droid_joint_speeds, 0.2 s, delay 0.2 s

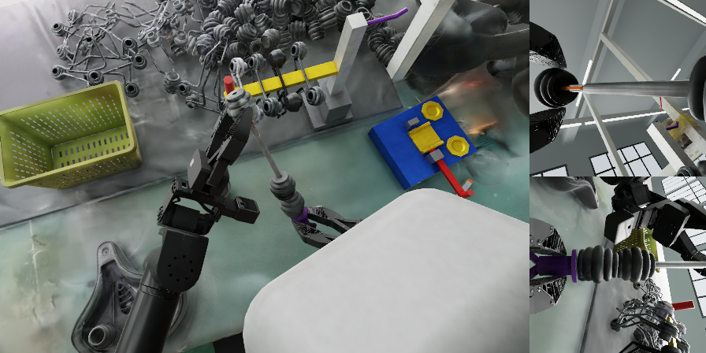R joints 24 -62 44 -130 -36 -11 -13, 254 -52 153, 66 67 -35, 61 -74 -27, 23. L joints 0 26 -29 -104 -101 4 43, 427 7 371, 48 -67 57, 78 1 -63, 49. Camera 152 58 894, 27 -9 -96, -30 -95 0

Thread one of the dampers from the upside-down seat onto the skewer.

[0.00, 0.00, 0.00, 0.00, 0.00, 0.00, 0.00, 1.00, 0.04, -0.02, -0.02, 0.03, -0.03, 0.03, 0.04, 0.92]
